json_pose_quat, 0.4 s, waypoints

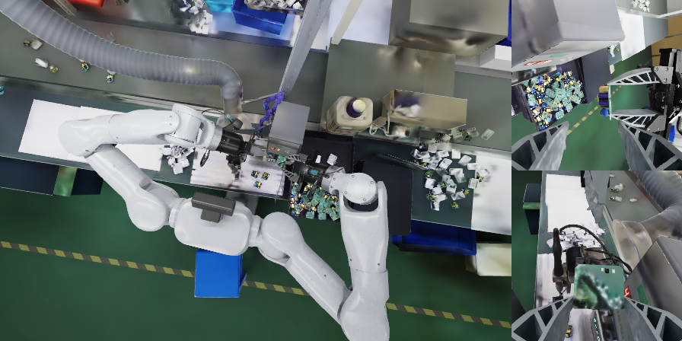R 236 -173 459, 20 79 -58, 98 -15 14, 37. L 238 -84 485, -1 -84 -55, -13 -54 83, 39. Camera 124 -97 1142, 10 2 -100, 23 -97 0
{"right": {"position": [0.236, -0.173, 0.459], "rotation": [0.248, -0.653, -0.604, -0.383], "gripper": 0.037}, "left": {"position": [0.238, -0.084, 0.485], "rotation": [0.475, 0.878, -0.061, 0.029], "gripper": 0.039}}

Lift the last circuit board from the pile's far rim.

{"right": {"position": [0.236, -0.142, 0.463], "rotation": [0.262, -0.637, -0.583, -0.432], "gripper": 0.022}, "left": {"position": [0.238, -0.084, 0.486], "gripper": 0.040}}
